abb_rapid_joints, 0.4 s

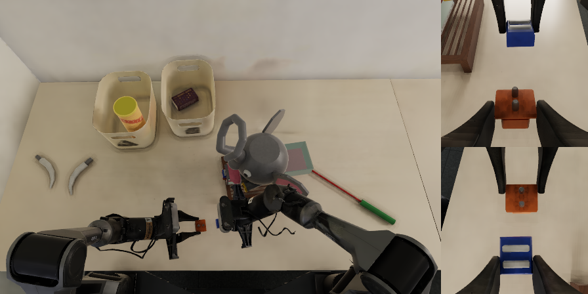R joints 45 90 -47 49 39 -92, 166 3 108, -9 55 -83, 99 15 -1, 25. L joints -10 92 -12 83 -53 -14, 158 93 84, 14 -82 -55, -99 -15 -2, 33. Camera 21 8 915, 42 1 -91, 0 -100 -1
T_ROB_R: MoveAbsJ [45.0,90.5,-47.3,48.5,38.8,-91.8], vmax, fine, tool0;
T_ROB_R: g_MoveTo 24.6;
T_ROB_L: MoveAbsJ [-10.2,92.2,-12.3,82.6,-53.5,-14.2], vmax, fine, tool0;
T_ROB_L: g_MoveTo 33.1;

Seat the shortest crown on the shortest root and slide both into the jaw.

T_ROB_R: g_MoveTo 17.7;
T_ROB_L: MoveAbsJ [-14.0,93.1,-12.7,78.6,-54.6,-14.3], vmax, fine, tool0;
T_ROB_L: g_MoveTo 25.9;
